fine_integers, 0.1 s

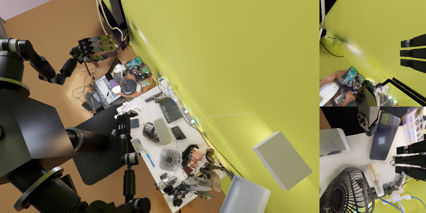R 269 -58 46, 31 -31 -90, -84 -52 -11, 90, tips -111 -50 140, -143 -151 132, -116 -171 136, -91 -191 129. L 416 444 295, 78 2 -63, 63 -1 78, 114, tips -112 41 144, -161 174 130, -136 197 129, -109 216 121. Camera 393 -329 1278, 13 22 -97, 85 -52 0
26924,-5823,4646,25613,-14683,6553,9026,-11062,-5020,14014,-14258,-15147,13179,-11627,-17133,13612,-9126,-19079,12910,41564,44373,29537,16962,17008,8278,11400,-11163,4149,14390,-16065,17409,12999,-13585,19651,12919,-10945,21577,12127

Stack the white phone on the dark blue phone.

26920,-5842,4631,25604,-14680,6556,8975,-11046,-5025,14013,-14268,-15148,13110,-11568,-17061,13627,-9112,-19062,12915,41657,44292,29731,16969,17000,8284,11400,-11163,4131,14398,-16053,17397,13006,-13526,19582,12954,-10876,21491,12171
